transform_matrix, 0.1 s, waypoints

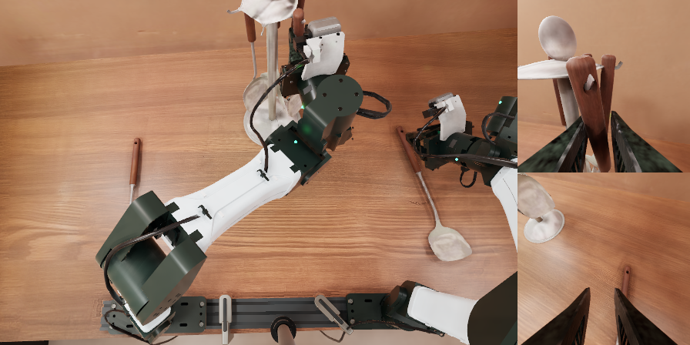R 350 -305 135, 61 35 -71, 41 -91 -9, 29. L 441 -47 344, 98 21 6, 21 -98 -2, 26. Camera 50 10 786, 33 3 -94, -2 -100 -4
right matrix: 0.682 0.406 0.608 0.350 0.233 -0.909 0.345 -0.305 0.693 -0.094 -0.715 0.135; gripper: 0.029
left matrix: -0.055 0.208 0.977 0.441 -0.033 -0.978 0.206 -0.047 0.998 -0.021 0.060 0.344; gripper: 0.026

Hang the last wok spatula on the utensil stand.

right matrix: 0.816 0.316 0.483 0.355 0.246 -0.947 0.204 -0.330 0.522 -0.048 -0.851 0.111; gripper: 0.030
left matrix: -0.048 0.311 0.949 0.448 -0.049 -0.950 0.309 -0.047 0.998 -0.032 0.061 0.349
